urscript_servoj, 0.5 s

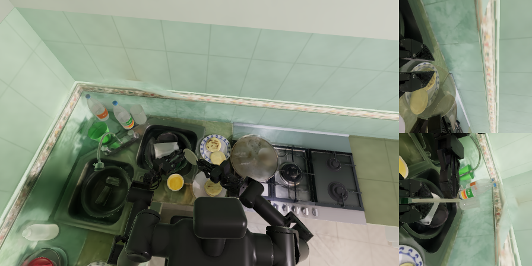R joints -9 -37 44 -122 -42 24 -1, 384 75 221, 51 79 -33, 77 -60 -24, 7. L joints 22 22 6 -117 14 10 -34, 435 180 209, 76 -60 -24, -62 -79 0, 19. Camera 49 57 1353, 42 3 -91, 10 -99 2
servoj([-0.1530, -0.6473, 0.7749, -2.1231, -0.7403, 0.4184, -0.0143]) # right
rq_move(237) # right
servoj([0.3924, 0.3763, 0.1091, -2.0336, 0.2514, 0.1730, -0.6015]) # left
rq_move(209) # left

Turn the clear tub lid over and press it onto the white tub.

servoj([-0.1431, -0.6820, 1.0070, -2.0662, -0.1634, 0.2125, -0.0876]) # right
rq_move(255) # right
servoj([0.4791, 0.7420, 0.2659, -2.3311, 0.2263, 0.5084, -0.8018]) # left
rq_move(205) # left
